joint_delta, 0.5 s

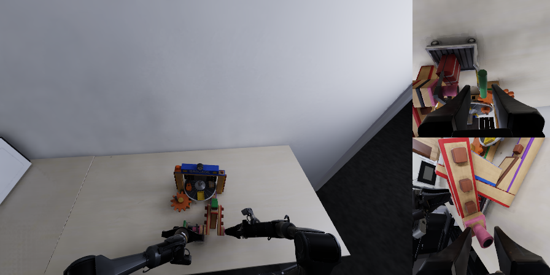R joints -6 97 -21 81 62 -91, 201 -128 98, 11 87 -48, 35 -49 -80, 30. L joints -65 87 -44 36 42 96, 202 79 108, 48 -4 -87, 10 100 1, 31. Camera -40 7 971, 69 -4 -72, -3 -100 2

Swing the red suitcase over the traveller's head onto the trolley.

R500500500500500500501 L521519500527465480501
